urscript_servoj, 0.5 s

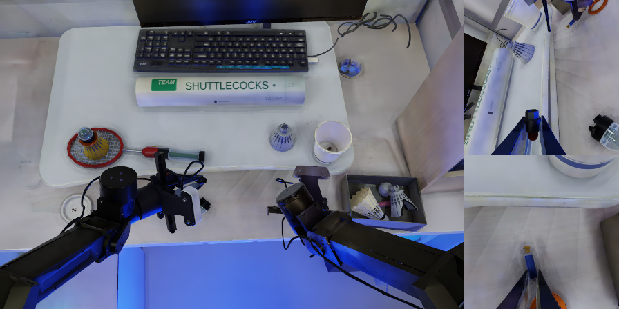R joints 35 89 38 -8 27 36, 313 -168 25, 60 -11 -79, -15 -99 2, 8. L joints -19 90 35 30 36 71, 343 65 106, 47 -81 -36, -67 -6 -74, 15. Camera 14 5 909, 43 -2 -90, -5 -100 -1
servoj([0.6123, 1.5539, 0.6655, -0.1325, 0.4668, 0.6248]) # right
rq_move(231) # right
servoj([-0.3336, 1.5658, 0.6160, 0.5169, 0.6199, 1.2438]) # left
rq_move(211) # left

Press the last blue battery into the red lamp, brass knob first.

servoj([0.7364, 1.3728, 0.8648, -0.3691, 0.1515, 0.1458]) # right
rq_move(255) # right
servoj([-0.3698, 1.7911, 0.9130, 0.3455, 0.9374, 1.8480]) # left
rq_move(255) # left
